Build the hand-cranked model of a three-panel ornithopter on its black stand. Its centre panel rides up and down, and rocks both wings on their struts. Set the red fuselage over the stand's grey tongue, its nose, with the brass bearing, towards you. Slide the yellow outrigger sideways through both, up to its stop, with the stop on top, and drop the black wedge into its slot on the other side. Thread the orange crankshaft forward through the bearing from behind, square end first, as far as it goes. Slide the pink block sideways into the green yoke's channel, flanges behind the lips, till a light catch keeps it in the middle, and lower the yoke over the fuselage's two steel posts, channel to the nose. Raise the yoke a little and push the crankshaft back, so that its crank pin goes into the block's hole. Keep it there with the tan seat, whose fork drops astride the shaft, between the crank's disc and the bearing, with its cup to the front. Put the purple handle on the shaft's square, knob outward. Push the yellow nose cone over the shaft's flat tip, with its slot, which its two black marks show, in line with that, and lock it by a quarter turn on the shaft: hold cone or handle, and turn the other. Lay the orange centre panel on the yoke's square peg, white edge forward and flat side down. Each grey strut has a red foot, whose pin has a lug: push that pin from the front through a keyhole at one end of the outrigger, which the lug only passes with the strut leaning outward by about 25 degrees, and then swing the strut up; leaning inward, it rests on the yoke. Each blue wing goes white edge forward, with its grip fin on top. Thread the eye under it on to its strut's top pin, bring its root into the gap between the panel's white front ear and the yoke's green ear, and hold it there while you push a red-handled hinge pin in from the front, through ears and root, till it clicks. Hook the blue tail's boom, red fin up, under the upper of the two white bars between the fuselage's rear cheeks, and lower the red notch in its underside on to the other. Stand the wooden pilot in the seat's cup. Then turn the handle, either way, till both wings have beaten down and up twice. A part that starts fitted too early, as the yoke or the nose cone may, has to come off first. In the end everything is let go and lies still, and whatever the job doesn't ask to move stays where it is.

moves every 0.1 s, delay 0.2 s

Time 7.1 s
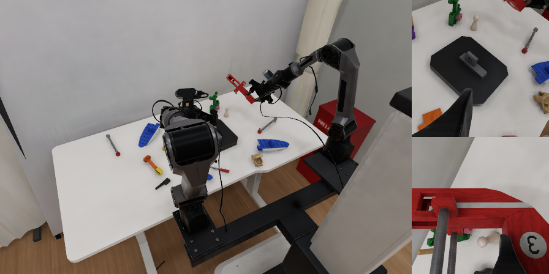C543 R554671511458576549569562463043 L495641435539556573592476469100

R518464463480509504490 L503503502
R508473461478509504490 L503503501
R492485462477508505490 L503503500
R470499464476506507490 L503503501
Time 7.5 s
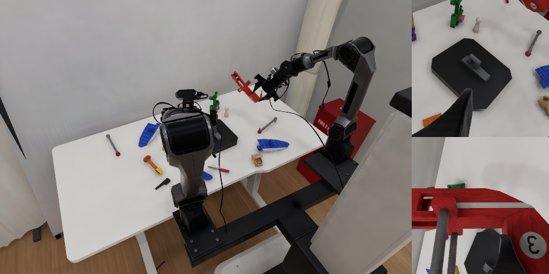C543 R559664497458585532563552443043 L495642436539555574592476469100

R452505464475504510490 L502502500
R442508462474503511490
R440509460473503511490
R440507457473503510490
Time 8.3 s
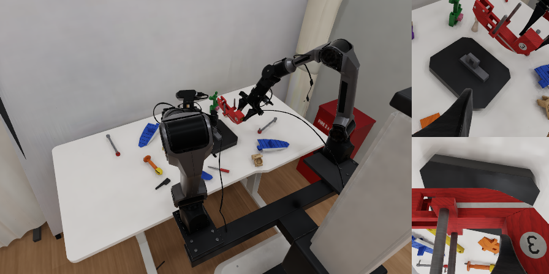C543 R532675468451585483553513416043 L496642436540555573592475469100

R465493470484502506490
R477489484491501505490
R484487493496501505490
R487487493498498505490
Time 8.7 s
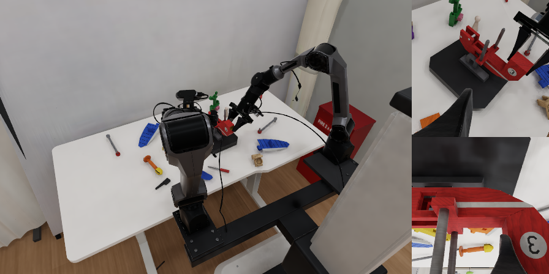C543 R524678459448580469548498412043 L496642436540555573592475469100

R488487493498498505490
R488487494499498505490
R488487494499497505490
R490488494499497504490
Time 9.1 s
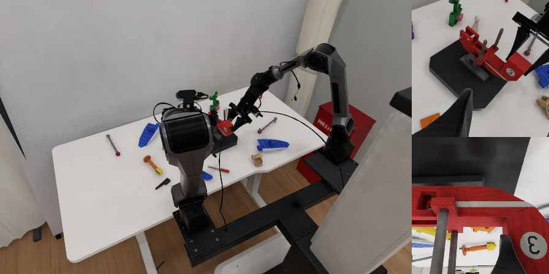C543 R523678458447579469547497412043 L496642436540555573592475469100

R493490496500497503490
R497494498
R499497500
R500498501
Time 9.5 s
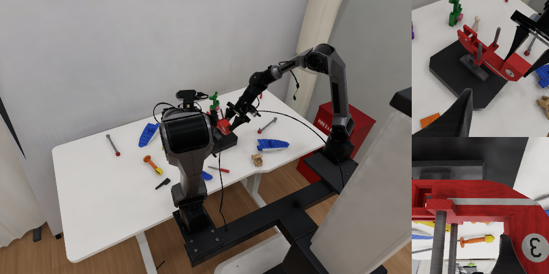C543 R520676457446577467549497413043 L496642436540555573592475469100

R500498501
hold
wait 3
R501501503
R501502503
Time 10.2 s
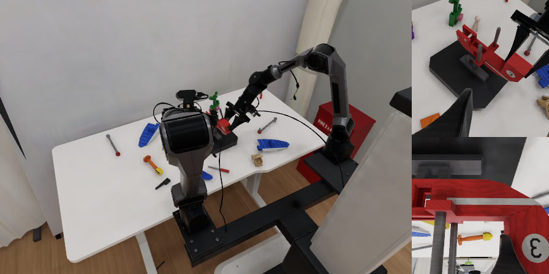C543 R520675456446577466551498414043 L496642436540555573592475469100

R501501503
R501501504499502501490
R502502504498502503490
R501502502496501506490
R502504500494501508490
R502505498493501509490
R503506496492500509490
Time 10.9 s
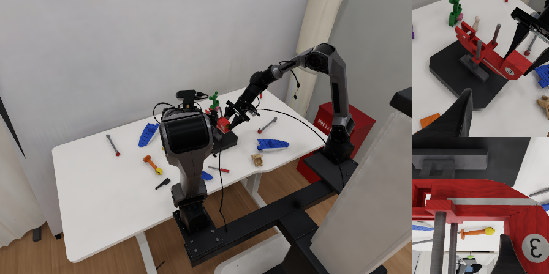C543 R519674458440572466550500413043 L496642436540555573592475469100

R503507495492500509490
R503507496491500510490
R503506496492500508490
R503505495493499507490
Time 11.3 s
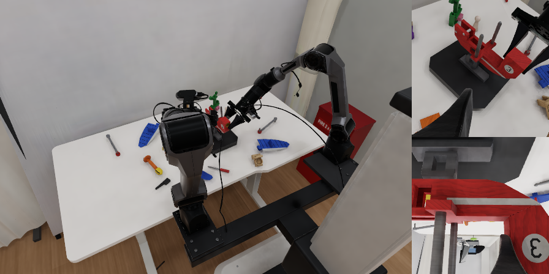C543 R519674458432563463548500413043 L496642436540555573592475469100

R503505494495499504490
R503504493495499502490
R503504493496499500490
R504505493496499500490
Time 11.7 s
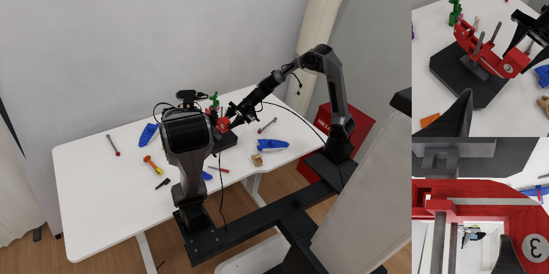C543 R518674458428557461548501412043 L496642436540555573592475469100

R504505494496499499490
R503504495497499499490
R502502497
R501501498
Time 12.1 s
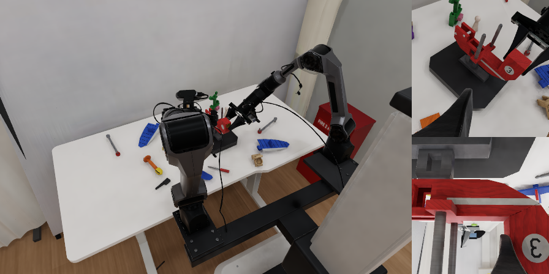C543 R519675457428556459549499413043 L496642436540555573592475469100

hold
hold
hold
R501501500500499501490
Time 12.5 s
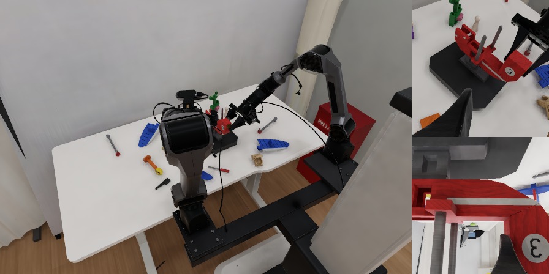C543 R519675457428556459549498413043 L496642436540555573592475469100

R501501500501499502490
hold
hold
R499501500
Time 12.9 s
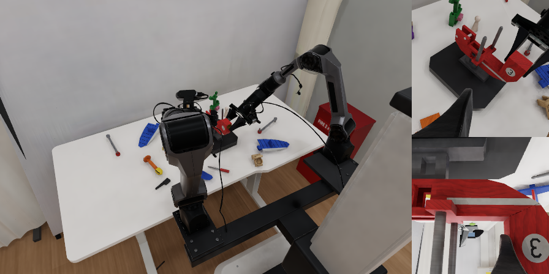C543 R520676456428556458549499413043 L496642436540555573592475469100

R499502500
R499503500
R500503500
R500503500
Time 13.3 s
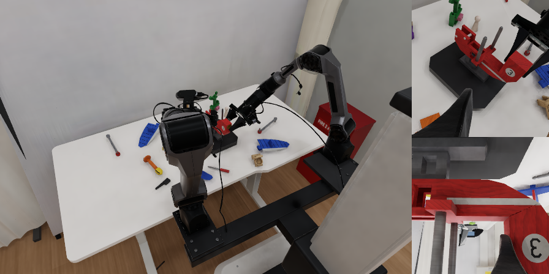C543 R519676456428556458549499413043 L496642436540555573592475469100

R500503500
R500503500
R500503500
R499505500
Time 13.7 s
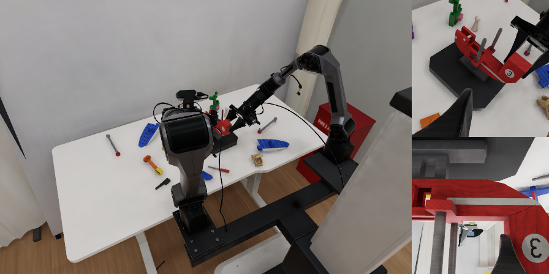C543 R519677456428555458550499413043 L496642436540555573592475469100

R500507500
R500507500
R500506500
R500504500
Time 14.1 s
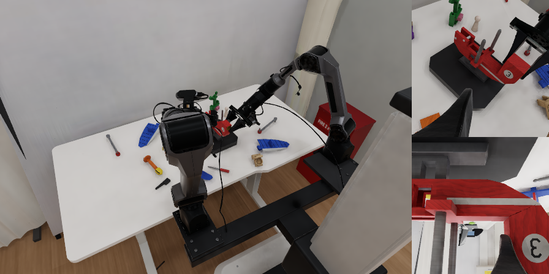C543 R519678456428555458550500413043 L496642436540555573592475469100

R500502500
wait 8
R500505500
R500510499
R500509499
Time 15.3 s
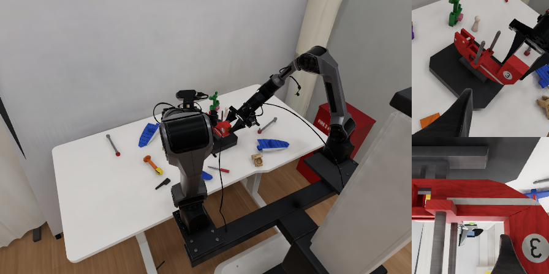C543 R519679456428555458549499413043 L496642436540555573592475469100

R500509499
R500508500
R500509500
R500509500
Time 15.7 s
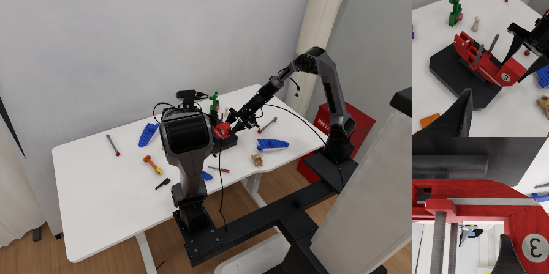C543 R519682456427555459549500413043 L496642436540555573592475469100

R500510500
R500510500
R500507500
R500504500
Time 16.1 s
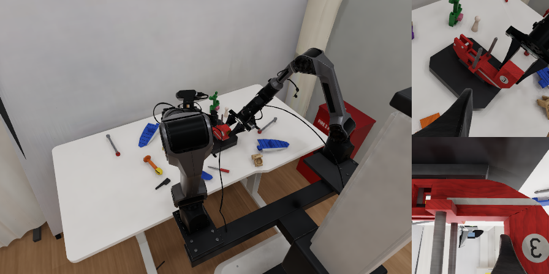C543 R519685456427555459549500413043 L496642436540555573592475469100

R501502500
R501502499
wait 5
R500501500500499499514
R500501500500499499511
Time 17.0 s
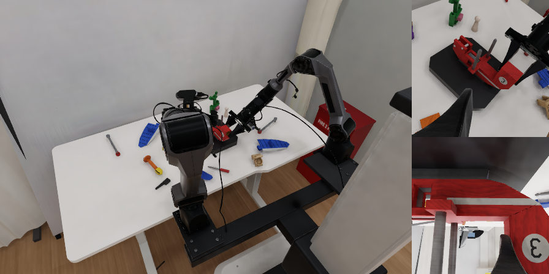C543 R519685456427555459549500413043 L496642436540555573592475469100

R500501500500500500506
hold
hold
hold
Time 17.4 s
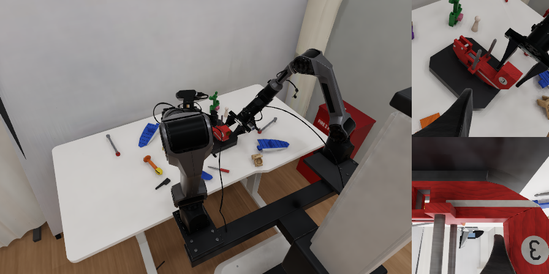C543 R519685456427555459549500413053 L496642436540555573592475469100

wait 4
R504497503 L497501501498497498460
R508495505 L495502501497494495460
R517488506501499499500 L490504503493488490460
R525482508502499499500 L484506504489483485473
R535480497506495495500 L479507505487478482486
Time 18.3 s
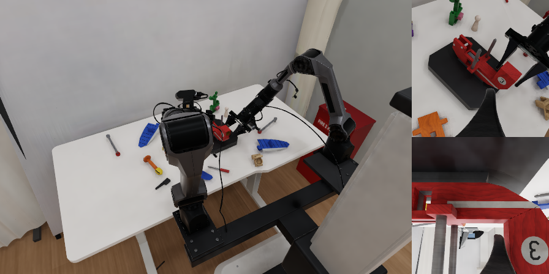C543 R521685458428556459549500413053 L496642436540556573591470473052

R542481486511492491500 L475507505486476481500
R550485477517490488500 L474506506487476482500
R555491475522490486500 L473505506488475482500
R557495476526490487500 L473505506488475482500
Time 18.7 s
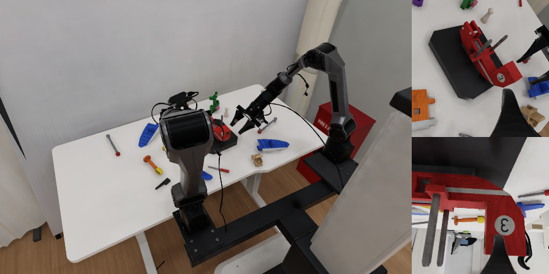C543 R533678455435565461556506417053 L491646437536559572585447501039

R557496480528489488500 L472505506488474482500
R555497486529490491500 L472505505489474482500
R554498491529490492500 L472505505490474482500
R546499497529488494500 L472505504490474482500
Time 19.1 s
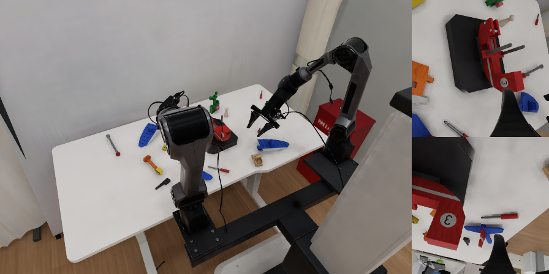C543 R552675447449582475568521430053 L484648437530563572566432531039

R539500502528486494500 L471504504490474483500
R528499508527484495500 L471504503491473483500
R520497512526482495500 L471505503491473483500
R514494515526481495500 L471507506491474482500
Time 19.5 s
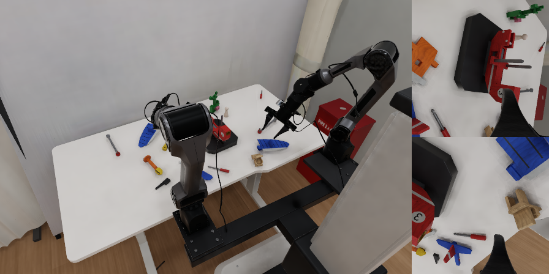C543 R566675446457590493580534450053 L477651438525566571538426555039

R510492516526481496500 L471508509491474482500
R507489517526481497500 L471512514490475482500
R504487518526481498500 L471515517489475482500
R500484518526480499500 L471519520488475482500
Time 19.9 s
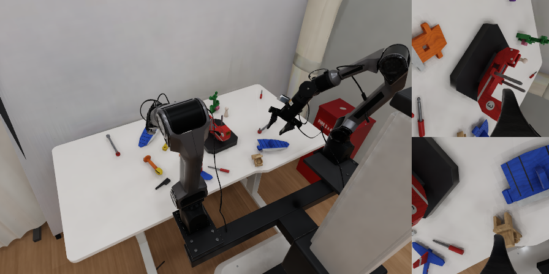C543 R570673450462592508590538480053 L471655439521569569503429570039

R497481517526480501500 L471520520488475482500
R493478515526480502500 L471522519489474483500
R491476513526480503500 L471524519489474483500
R488473511526479504500 L471526518489474484500
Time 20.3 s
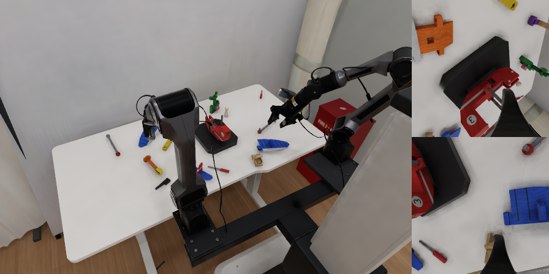C543 R570668456460588525592538513053 L465663445521575563469444577039

R487472508526479505500 L472527518489474484500
R485470504525478505500 L472528517489474484500
R483469501524478506500 L472530516489473485500
R483468498524478506500 L473532514489473485500
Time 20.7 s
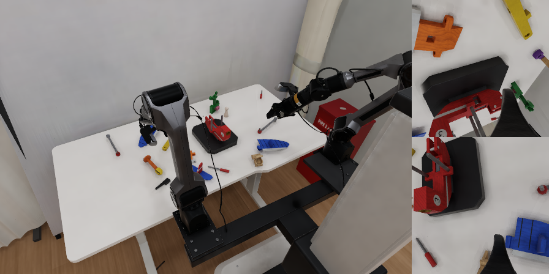C543 R567659460451578538584532543053 L459673450521579557439465571039

R483469494523478506500 L473533513489472486500
R486475493518483505500 L474534512489473487500
R489481493513487504500 L475534512489473487500
R493488494507492503500 L479527509492479491500
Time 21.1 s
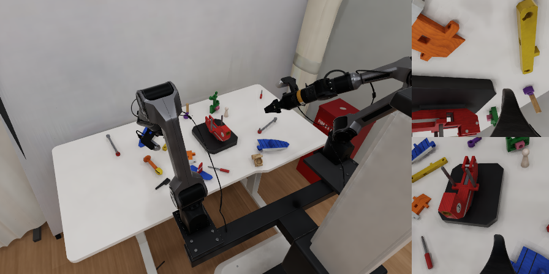C543 R561650459438566543570522568053 L455685453521584551416488553038

R496494495503495503500 L482519506494483494500
R498496496502497502500 L485509504497490498500
R498497497501498502500 L487502503499494501500
R498497498 L488499503501497503500
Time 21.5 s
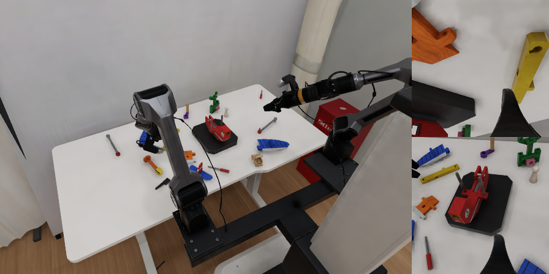C543 R560648459435563543566518573053 L452694455521586546407503536038

R499498498 L488498502501498503500
R499498498 L489498502501499503500
R499499498 L489498502501498503500
L491499502501499503500
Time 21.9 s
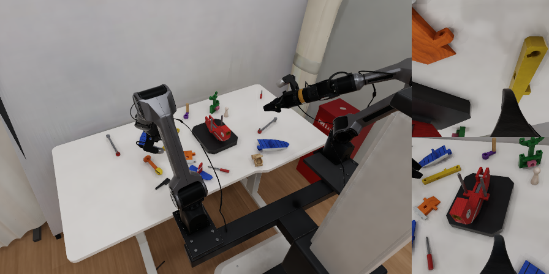C543 R560647458434562543565519574053 L451694455520586546406503535038

L494499501
L497499501
hold
hold
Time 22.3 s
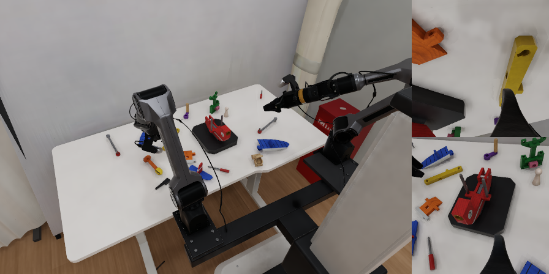C543 R559647458433561543565519574053 L449694455518586547406501534038

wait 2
L502507503
L504513506
L505523510
L507530514
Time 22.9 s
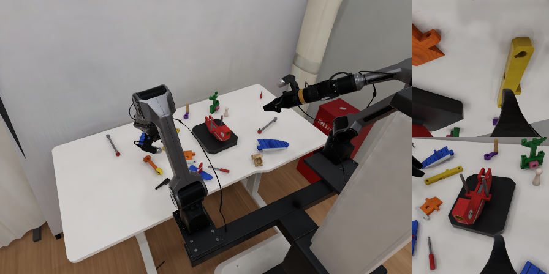C543 R559647458433561543565519574053 L448695456517587547406500533038

L508528515
L508523514
L507514511
L506508508
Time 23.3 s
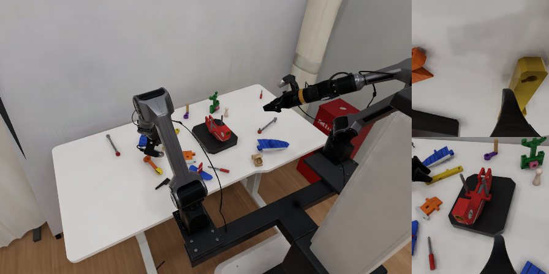C543 R559647458433561543565519574053 L449705459517587547406500533038

L506503505
L505501504
L505500503
L505500502
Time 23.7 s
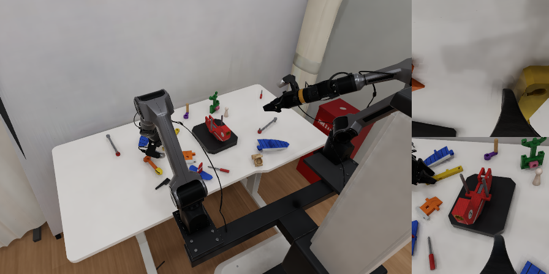C543 R559647458433561543565519574053 L449707461516587547406500533038

L505500502500500499471
L505500502500500499471
L504500502500500499485
L503500501500500499490
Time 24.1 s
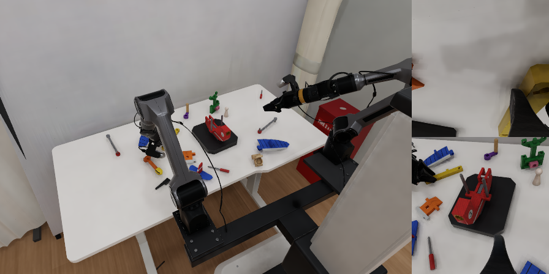C543 R559647458433561543565519574053 L450707461517587547406500534020

L502500500500500499490
L501500500500500499490
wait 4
R498500504500500498475 L501495500
R497501507500501495475 L502489500
